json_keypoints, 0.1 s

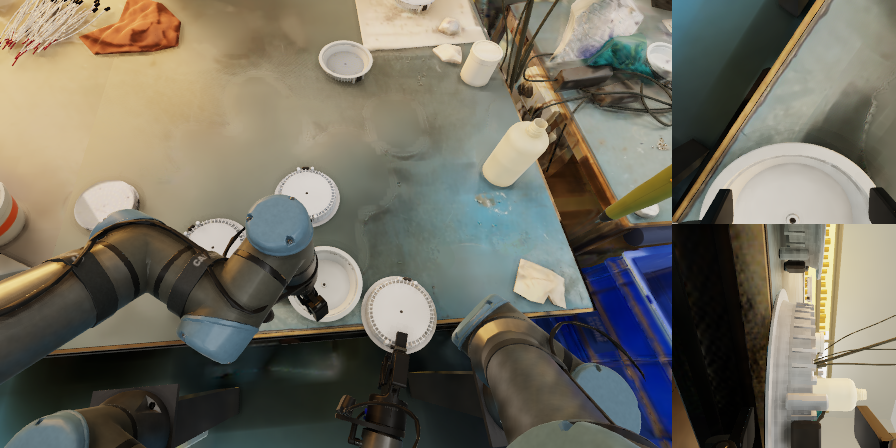R 130 -147 21, 94 -33 -10, 9 -3 99, 68. L 228 53 82, -4 0 -100, 82 57 -4, 87. Camera 82 22 731, 41 -8 -91, -8 -100 5
{"right": {"points": [17.5, -107.3, 32.8, 126.0, -145.2, -23.1, 134.4, -148.2, 64.6]}, "left": {"points": [233.7, 53.4, 202.0, 272.4, 84.1, 80.2, 184.6, 22.4, 84.0]}}

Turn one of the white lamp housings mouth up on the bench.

{"right": {"points": [17.6, -107.4, 33.0, 126.1, -145.2, -23.1, 134.5, -148.3, 64.7]}, "left": {"points": [217.3, 83.5, 196.1, 263.6, 109.1, 75.8, 169.4, 57.7, 76.5]}}
